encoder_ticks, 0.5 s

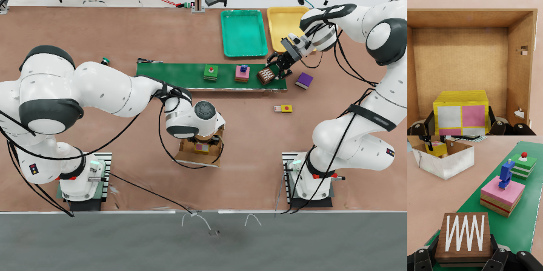R joints -25 31 25 -119 36 113 -145, 455 -359 99, -39 73 -56, 88 48 1, 67. L joints -65 22 -14 -124 7 145 -76, 94 -25 81, -1 1 -100, -15 -99 -1, 67. Camera -224 -12 1124, 33 -2 -95, -1 -100 1
1763,2402,2330,693,2463,3333,401,67,1309,2295,1884,634,2131,3699,1186,67

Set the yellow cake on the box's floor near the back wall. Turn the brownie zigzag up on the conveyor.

1764,2401,2331,690,2452,3335,408,52,1298,2290,1893,626,2140,3708,1175,52
